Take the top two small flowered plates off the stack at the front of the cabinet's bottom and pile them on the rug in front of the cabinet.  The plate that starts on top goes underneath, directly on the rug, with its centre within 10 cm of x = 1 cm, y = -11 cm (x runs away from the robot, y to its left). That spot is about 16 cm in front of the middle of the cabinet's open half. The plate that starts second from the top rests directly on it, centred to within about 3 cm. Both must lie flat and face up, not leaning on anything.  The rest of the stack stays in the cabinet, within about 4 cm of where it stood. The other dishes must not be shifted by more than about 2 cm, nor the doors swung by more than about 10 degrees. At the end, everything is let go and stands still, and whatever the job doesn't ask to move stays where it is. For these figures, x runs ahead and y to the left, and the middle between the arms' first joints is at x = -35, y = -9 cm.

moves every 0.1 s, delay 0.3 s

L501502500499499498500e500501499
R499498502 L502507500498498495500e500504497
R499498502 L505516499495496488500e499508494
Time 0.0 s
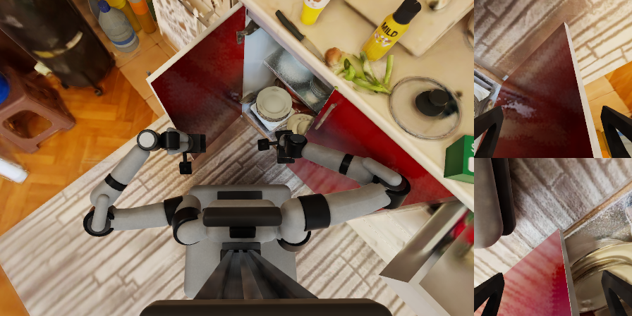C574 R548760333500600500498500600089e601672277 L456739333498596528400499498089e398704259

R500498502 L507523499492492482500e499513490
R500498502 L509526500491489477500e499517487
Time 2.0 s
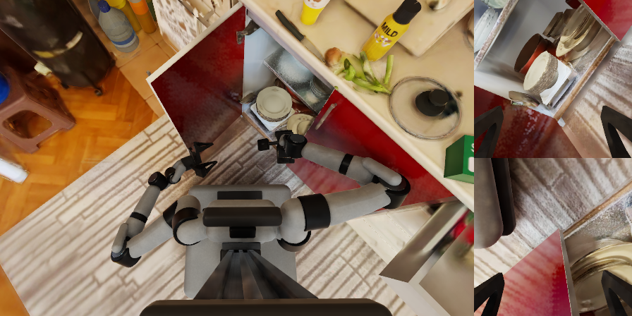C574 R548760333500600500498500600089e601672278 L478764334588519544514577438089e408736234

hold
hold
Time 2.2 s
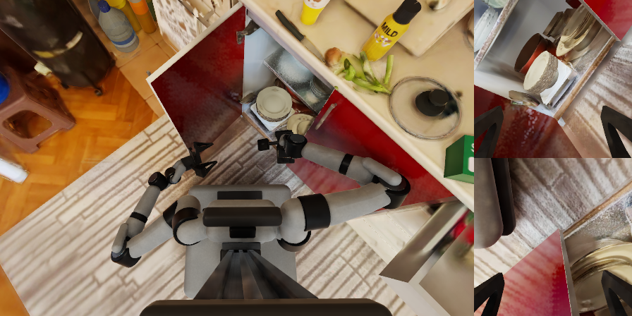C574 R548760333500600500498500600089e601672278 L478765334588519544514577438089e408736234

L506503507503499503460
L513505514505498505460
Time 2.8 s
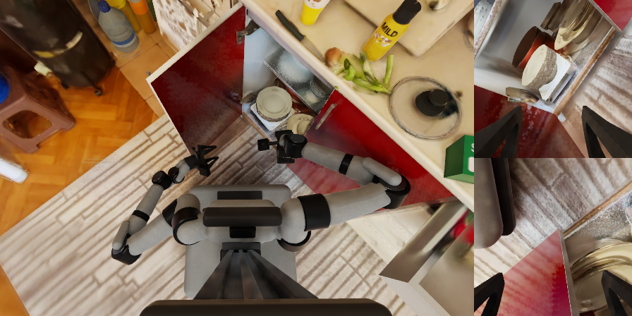C574 R548760333500600500498500600089e601672278 L481769337585524547511580440046e407737238

L531506544512496512500
L532508542511496511500
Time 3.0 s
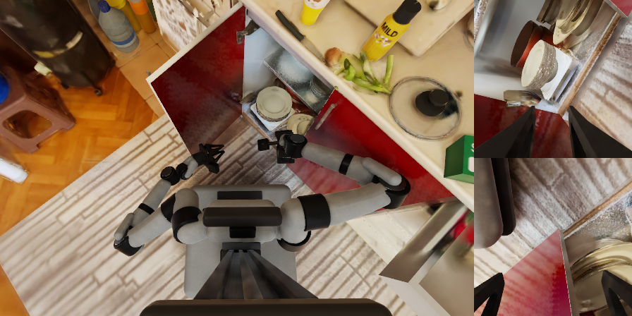C574 R548760333500600500498500600089e601672278 L489771343583527550504585447029e408740245

L534507542511497510500
L535508542510497510500
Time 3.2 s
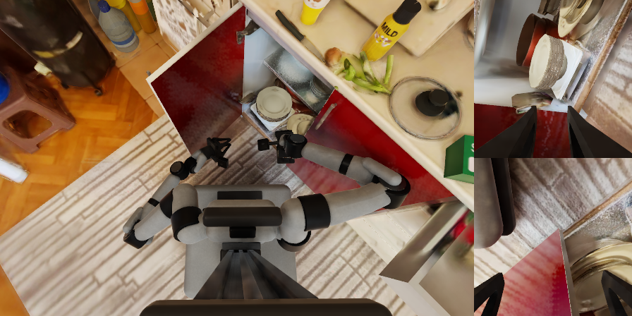C574 R548760333500600500498500600089e601672278 L496773351579529554498589455027e414746251

L534508541508497509500
L534507539507497508500
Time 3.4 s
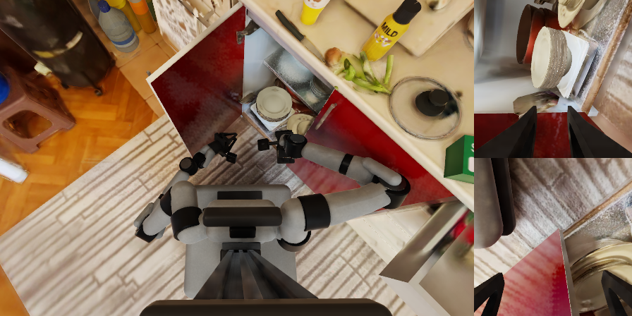C574 R548760333500600500498500600089e601672278 L502775359575531559491592462027e421752256

L531507535506498507500
L529506530504499505500
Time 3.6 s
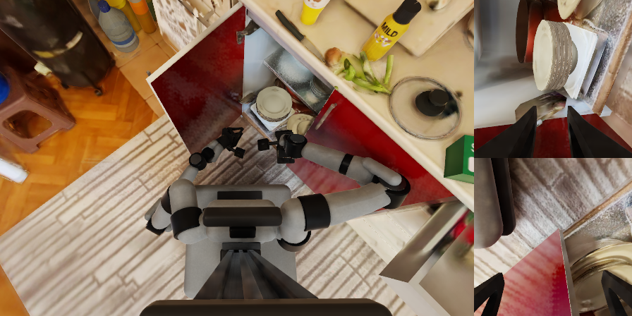C574 R548760333500600500498500600089e601672278 L509778367571532562486594468027e428756262

L522503524503499503500
L519501519
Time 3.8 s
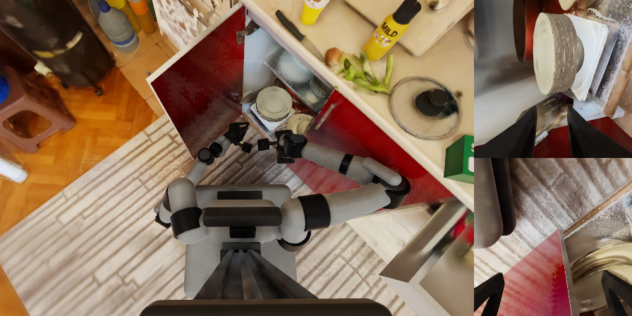C574 R548760333500600500498500600089e601672278 L516780374568533565481594472027e435759268

L513501513
L508501508
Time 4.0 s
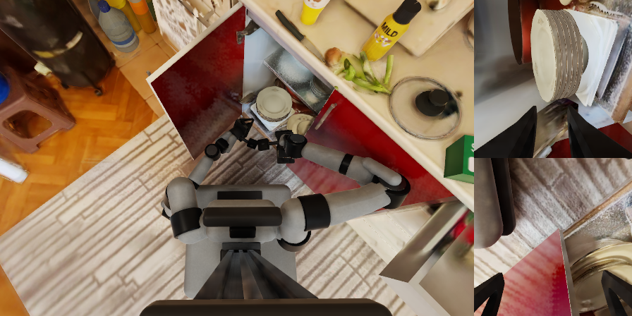C574 R548760333500600500498500600089e601672278 L521781380566534567478594474027e440760274

L505501503
L503501500
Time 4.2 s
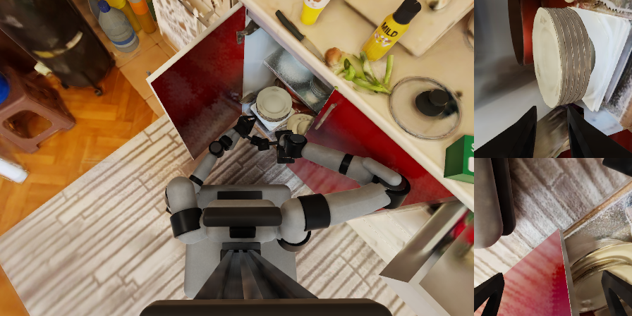C574 R548760333500600500498500600089e601672278 L524782383566534567477594475027e444760277

L502501499
L501501499
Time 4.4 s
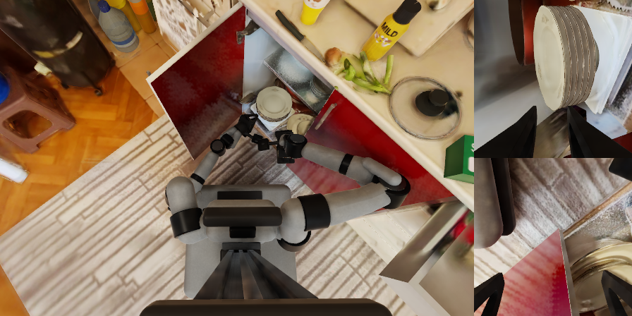C574 R548760333500600500498500600089e601672278 L525782385566533568478594475027e445760278

hold
L501501499
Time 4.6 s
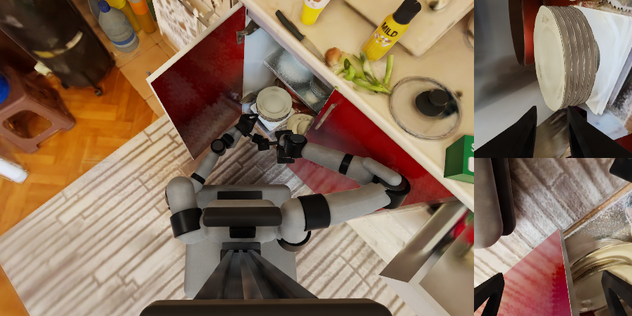C574 R548760333500600500498500600089e601672278 L525782385566533568478594475027e445760279

L501501499
L501502499
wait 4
L502502503
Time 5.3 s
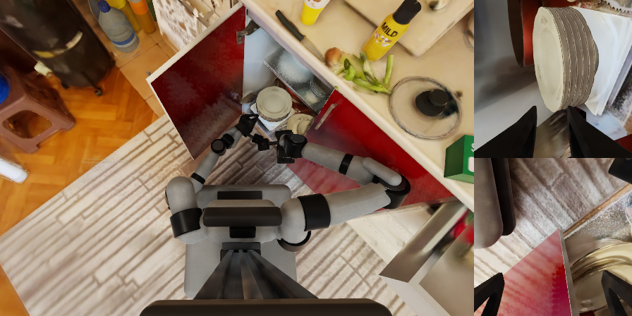C574 R548760333500600500498500600089e601672278 L525782385566534567477594475027e445759279

L505505506
L510508510
L514508512
L514505511
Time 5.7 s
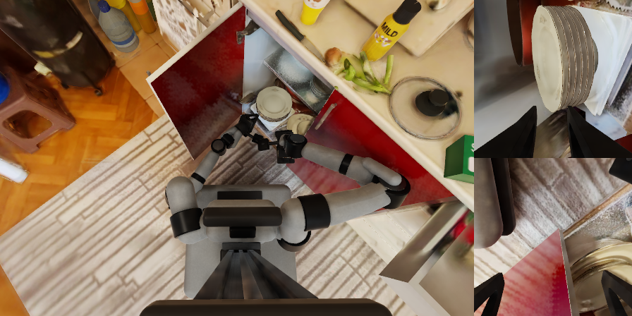C574 R548760333500600500498500600089e601672278 L525783386565534568477594475027e446759279

L513502510
L510499507
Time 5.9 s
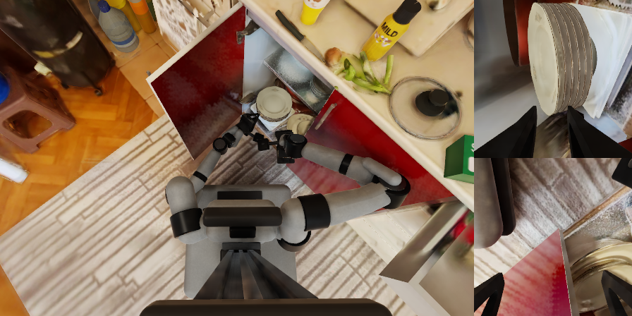C574 R548760333500600500498500600089e601672278 L527786388565534568477594475027e448759282

L507499504
L504498502
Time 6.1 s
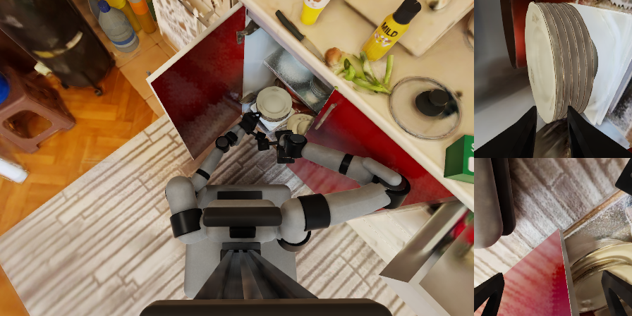C574 R548760333500600500498500600089e601672278 L529787390565534568477594475027e451759284

L502499500
hold
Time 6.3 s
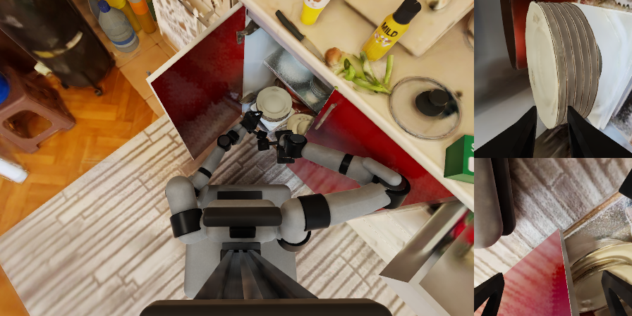C574 R548760333500600500498500600089e601672278 L531787392565534568477594475027e453758286

hold
L503500501
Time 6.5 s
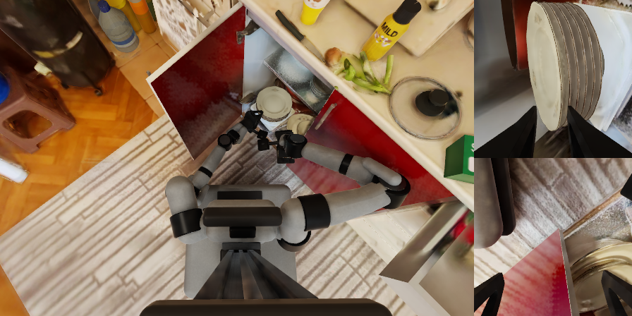C574 R548760333500600500498500600089e601672278 L531787392565534568477594475027e453758286

L505500503
L507499506
L508498507
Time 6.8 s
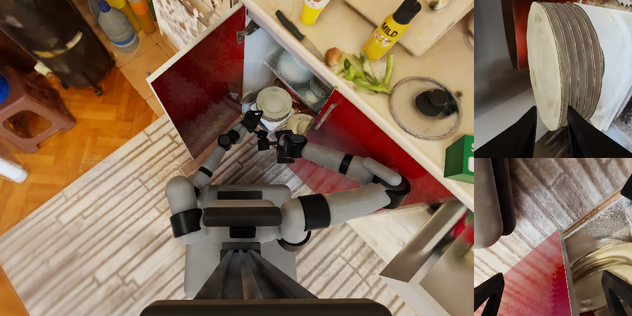C574 R548760333500600500498500600089e601672278 L531787392565534568477594475027e453758286

L508497508
L507497507
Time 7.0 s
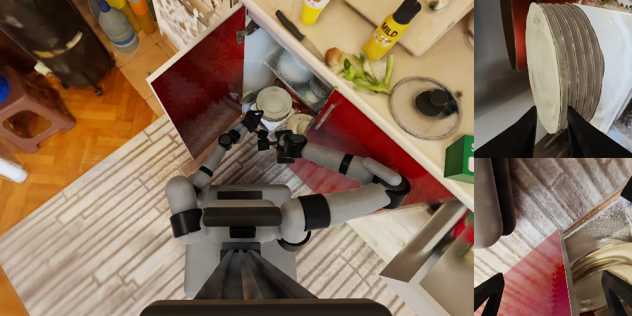C574 R548760333500600500498500600089e601672278 L532788393565534568477594475027e454758287

L505497506
L504496505
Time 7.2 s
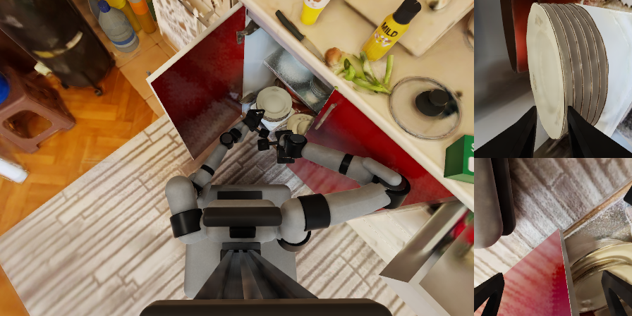C574 R548760333500600500498500600089e601672278 L534787394565534568477594475027e456757289

L504496505
L504496506
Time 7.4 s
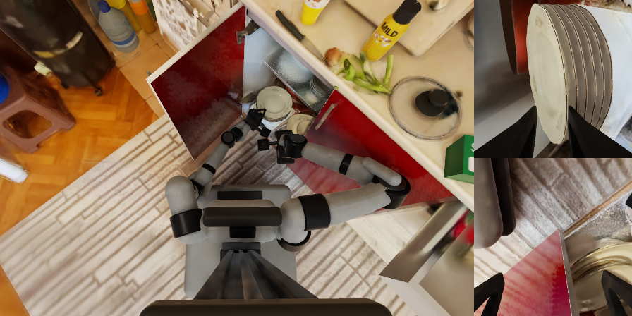C574 R548760333500600500498500600089e601672278 L535788395566534567477594475027e457757290

L505496506
L504495506
